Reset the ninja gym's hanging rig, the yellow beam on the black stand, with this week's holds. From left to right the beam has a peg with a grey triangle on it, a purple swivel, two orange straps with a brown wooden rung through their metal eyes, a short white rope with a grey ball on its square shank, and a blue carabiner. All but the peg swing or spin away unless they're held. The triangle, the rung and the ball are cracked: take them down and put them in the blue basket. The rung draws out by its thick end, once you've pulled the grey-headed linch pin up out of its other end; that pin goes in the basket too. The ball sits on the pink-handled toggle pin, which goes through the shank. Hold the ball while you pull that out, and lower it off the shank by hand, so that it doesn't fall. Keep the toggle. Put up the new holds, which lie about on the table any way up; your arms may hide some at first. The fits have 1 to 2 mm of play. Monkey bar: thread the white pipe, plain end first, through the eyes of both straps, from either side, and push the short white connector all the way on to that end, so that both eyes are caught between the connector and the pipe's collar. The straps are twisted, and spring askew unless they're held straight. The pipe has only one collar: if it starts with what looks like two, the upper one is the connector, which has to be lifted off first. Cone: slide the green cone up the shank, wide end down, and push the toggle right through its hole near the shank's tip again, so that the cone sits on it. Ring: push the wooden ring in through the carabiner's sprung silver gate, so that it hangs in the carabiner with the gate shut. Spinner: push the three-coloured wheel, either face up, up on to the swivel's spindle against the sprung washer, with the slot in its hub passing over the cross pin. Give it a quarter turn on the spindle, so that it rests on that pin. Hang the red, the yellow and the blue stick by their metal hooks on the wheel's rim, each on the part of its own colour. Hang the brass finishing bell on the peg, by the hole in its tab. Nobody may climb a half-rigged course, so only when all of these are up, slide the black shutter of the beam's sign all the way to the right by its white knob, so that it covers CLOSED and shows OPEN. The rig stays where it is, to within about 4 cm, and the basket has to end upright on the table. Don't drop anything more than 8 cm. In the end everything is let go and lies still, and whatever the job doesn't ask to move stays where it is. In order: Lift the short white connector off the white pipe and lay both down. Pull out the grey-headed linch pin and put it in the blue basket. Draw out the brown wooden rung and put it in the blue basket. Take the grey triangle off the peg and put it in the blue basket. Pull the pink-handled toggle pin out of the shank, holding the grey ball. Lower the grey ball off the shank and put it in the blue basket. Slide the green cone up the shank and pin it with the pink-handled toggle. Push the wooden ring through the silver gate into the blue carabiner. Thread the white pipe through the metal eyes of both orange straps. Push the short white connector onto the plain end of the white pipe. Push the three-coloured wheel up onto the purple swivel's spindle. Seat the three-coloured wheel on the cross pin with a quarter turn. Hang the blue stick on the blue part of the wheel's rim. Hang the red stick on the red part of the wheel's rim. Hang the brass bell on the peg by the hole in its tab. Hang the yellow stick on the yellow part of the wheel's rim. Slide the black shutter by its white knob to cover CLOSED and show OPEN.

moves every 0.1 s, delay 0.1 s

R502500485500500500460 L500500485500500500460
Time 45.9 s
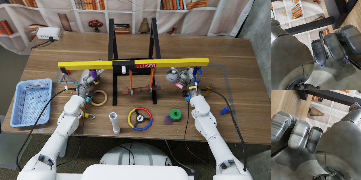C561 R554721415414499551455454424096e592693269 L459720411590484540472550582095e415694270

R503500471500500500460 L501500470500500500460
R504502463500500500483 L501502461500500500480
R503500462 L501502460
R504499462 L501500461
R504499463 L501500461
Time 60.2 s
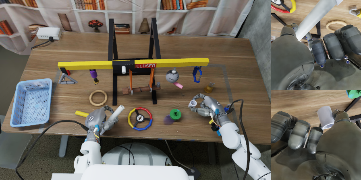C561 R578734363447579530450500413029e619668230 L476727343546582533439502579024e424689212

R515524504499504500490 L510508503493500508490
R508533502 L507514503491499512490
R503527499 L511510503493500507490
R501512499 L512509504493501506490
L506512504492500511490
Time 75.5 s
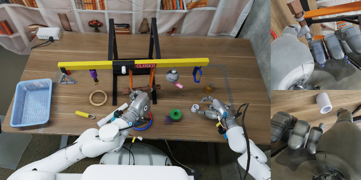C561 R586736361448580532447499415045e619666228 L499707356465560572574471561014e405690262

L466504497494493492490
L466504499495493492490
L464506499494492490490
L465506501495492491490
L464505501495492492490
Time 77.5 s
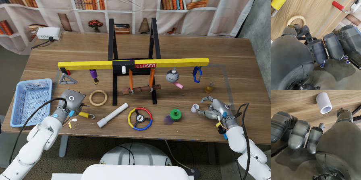C561 R586736361448580532447499415045e619666228 L431721355486594531506469595014e389667222

L461509499499488493490
L460509499499488493490
L459508500499487494490
L460508500499487494490
L461508500500488494490
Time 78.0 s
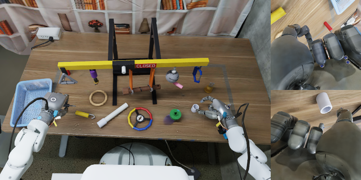C561 R586736361448580532447499415045e619666228 L413725355492596527483472594014e392669217

L461506502500488494490
L460506503500488494490
L460505504501488495490
L460505504501487496490
L461505505502487496490
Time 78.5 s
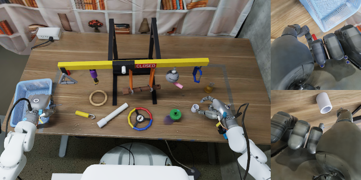C561 R586736361448580532447499415045e619666228 L395728356496596527461474588014e395672216

L461505505502488495490
L475503503501492497490
L474501504501492498490
L470502506502490497490
L462505505502488497490
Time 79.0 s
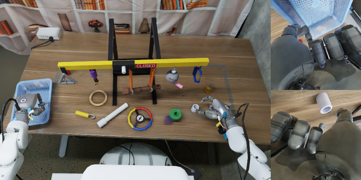C561 R586736361448580532447499415045e619666228 L380730358497596528446474580014e397676218

L476503504501492498490
L478508504501493498490
L473515505502491497490
L477515502501492497490
L488520501500496498490
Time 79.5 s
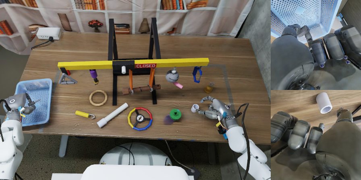C561 R586736361448580532447499415045e619666228 L366735361496595531434475570014e399680223

L494524502501498499490
L496526500
L499522499
L500517500
L500515500
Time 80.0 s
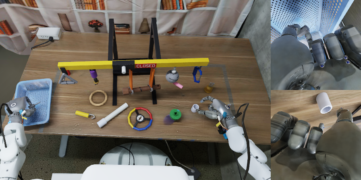C561 R586736361448580532447499415045e619666228 L365744361496595531432474569014e401682225

L501513499
L501510499
L501510500
L500509500
L500509500
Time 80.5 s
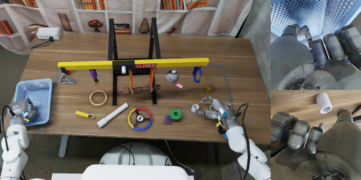C561 R586736361448580532447499415045e619666228 L365748361496595531432475569014e401684226

L501508499
L501505500
L501503500
hold
hold
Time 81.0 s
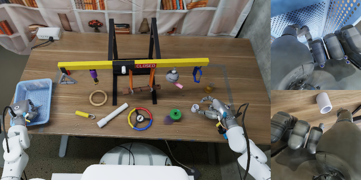C561 R586736361448580532447499415045e619666228 L365750361496595531432475569014e402684227

hold
L500500500500499500540
L500500500500499500540
L501500500500500500531
L501499500500500500508
hold
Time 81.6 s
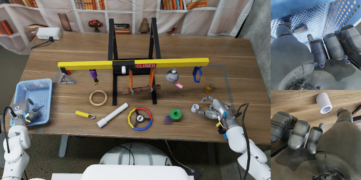C561 R586736361448580532447499415045e619666228 L365750361496595531432475569052e402684227

hold
hold
hold
L500485500
L500469500
L500457502
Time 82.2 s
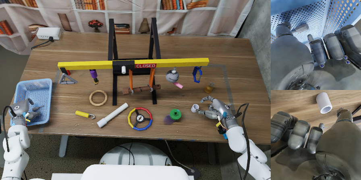C561 R586736361448580532447499415045e619666228 L365746360497595530432476569052e402683225

L500456501
L512464495502503500500
L523470490503505500500
L530482485502506499500
L533489484502506499500
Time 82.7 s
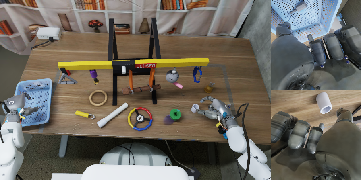C561 R586736361448580532447499415045e619666228 L373730357499594533435474572052e401679218

L533491484503505499500
L521494490502503499500
L522495493502504499500
L529493493502506499500
L536493491503507499500
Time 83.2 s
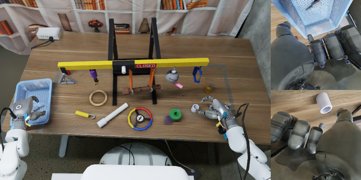C561 R586736361448580532447499415045e619666228 L386726352503593536441472576052e404676210

L524496494502504500500
L525498496502504499500
L531496499503506498500
L536496499503507498500
L536496501503507498500
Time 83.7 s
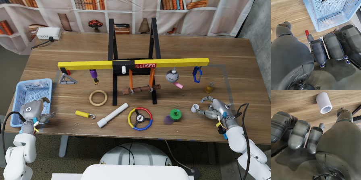C561 R586736361448580532447499415045e619666228 L400724350508591540448469579052e407675206

L538496503504507498500
L539496504504507498500
L539496504503507498500e498500502
L539496505504508498500e497501504
L540495506504508498500
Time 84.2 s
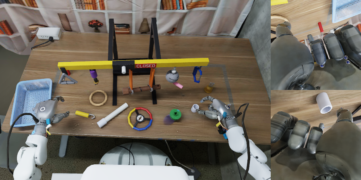C561 R586736361448580532447499415045e619666228 L420722352516588545457465583052e407676206

L525498504502505498500
L525496504503505498500
L531496505504506498500
L539497506504507497500
L525498504502505498500
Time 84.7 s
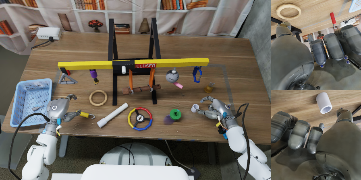C561 R586736361448580532447499415045e619666228 L434720354523585548463462585052e408677208

L524498504502505498500
L530497505503506498500
L538497506504507497500
L524499504503504498500
L524499504503504498500
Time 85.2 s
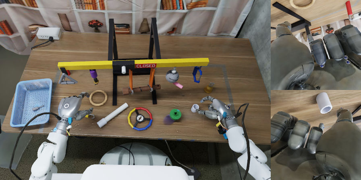C561 R586736361448580532447499415045e619666228 L447719356531581549469459586052e408681211

L530497506503506498500
L535496507503507497500
L534495509504507497500
L535495510504507497500
L536494511504507497500
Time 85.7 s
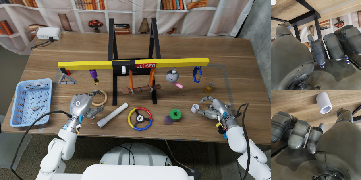C561 R586736361448580532447499415045e619666228 L462716359539577551476455586052e410685217

L525495508503504498500
L525495509503504498500
L529493512503505497500
L533491515503506496500
L522494510502504498500
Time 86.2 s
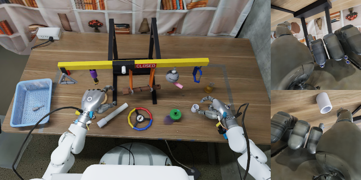C561 R586736361448580532447499415045e619666228 L477713364547572551482452586052e412690225

L519500510502503498500
L519505511502503498500
L519505511501503499500e503507518
L513503508
L508505507
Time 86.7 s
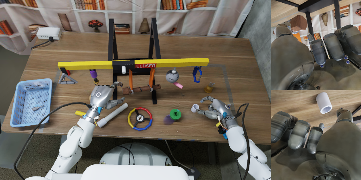C561 R586736361448580532447499415045e619666228 L485713369551570550484450585052e415694232

L506509506
L505509506
L505506505
L504506505
L503506504
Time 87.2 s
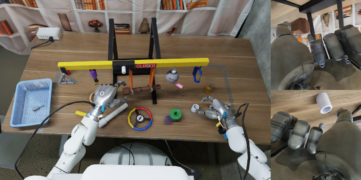C561 R586736361448580532447499415045e619666228 L488716371551570550485450585052e416695235

L503506504
L503505504
L502503502
hold
hold
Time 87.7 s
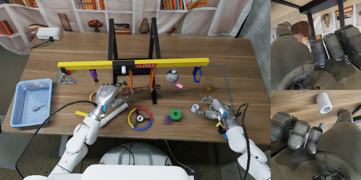C561 R586736361448580532447499415045e619666228 L489718372551570550485450585052e417696237

hold
L500502501501501498500
L501503501501502496500
L500504501
L499501501
hold
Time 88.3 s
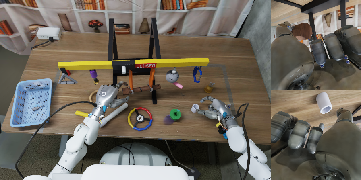C561 R586736361448580532447499415045e619666228 L489719372554568550484450585052e417696238

hold
L499499500500500500460
L499500500500500500460
L499500500500500500480
L499500500500500500480
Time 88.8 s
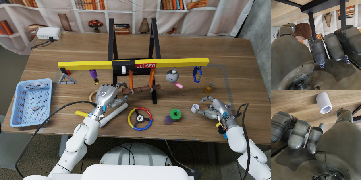C561 R586736361448580532447499415045e619666228 L489719372554568550484450585035e417696238

L500500500500500500480
hold
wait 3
L486500497
L472501495
L462501495
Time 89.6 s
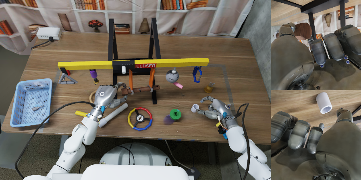C561 R586736361448580532447499415045e619666228 L483719371555567549484450585035e413694236

L462501495
L462501495
L462501495
L462501494
L463502494
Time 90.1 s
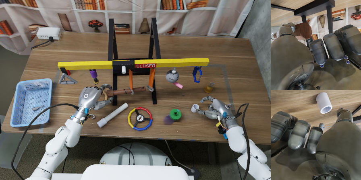C561 R586736361448580532447499415045e619666228 L467719368555567549484450585035e405689233

L462502494
L462502495
L462502495
L462502494
L461502494498494501490
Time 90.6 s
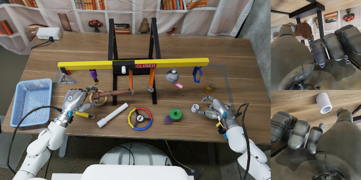C561 R586736361448580532447499415045e619666228 L450719365555567549484450585035e399683229

L461501495496490501490
L466500493496489500490
L466498493497489500490
L465499493496488499490
L465498494496488500490
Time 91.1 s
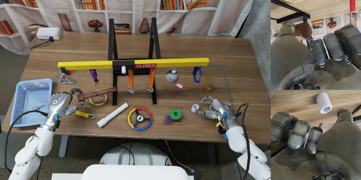C561 R586736361448580532447499415045e619666228 L431721363544572554468456584035e399679221

L466498494496488500490e502492483
L465498494496488500490
L466499493496488500490
L466498493497488500490
L465498494497488500490
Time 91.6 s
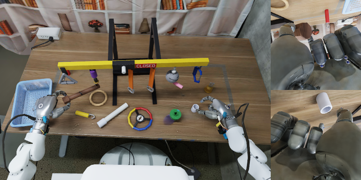C561 R586736361448580532447499415045e619666228 L413721360532576557451462579035e401676213

L465498494496488500490
L465498494496488499490
L465497494496488499490
L466498495496488500490
L466497495497488500490
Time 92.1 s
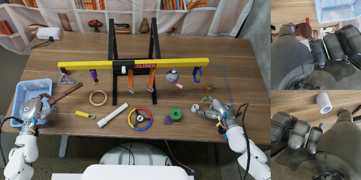C561 R586736361448580532447499415045e619666228 L395722357521580556435469569035e404676209

L466497495497488500490
L465497495497488500490
L466496496497488500490
L465496496496488500490
L466496496497488500490
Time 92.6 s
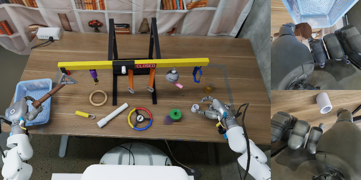C561 R586736361448580532447499415045e619666228 L375722353508585552420474554035e406678210

L465495497497488501490
L465497496497488500490
L467496497497489500490
L469504497497490500490
L469512497497490501490
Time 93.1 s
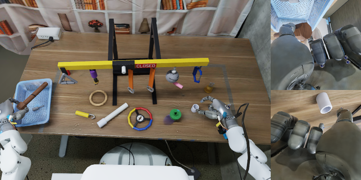C561 R586736361448580532447499415045e619666228 L360723351499588548412477540035e406680213

L479522498498493500490
L492525500499497500490
L498523500
L499519500
L500515500
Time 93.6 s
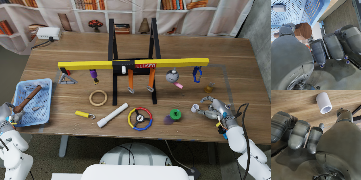C561 R586736361448580532447499415045e619666228 L354733350495589546409477535035e407683217

L500513500
L501511500
L500509501
L501508501
L501508501
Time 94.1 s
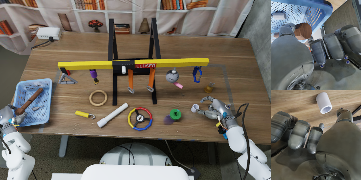C561 R586736361448580532447499415045e619666228 L354738351495589546409477535035e408685218

L501508500
L500506500
L500503500
hold
hold
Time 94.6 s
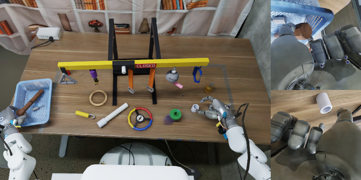C561 R586736361448580532447499415045e619666228 L354740350495589546409477535035e408685219

hold
L501500501500499500522
L501500501500499500522
L501499501500500500515
hold
hold
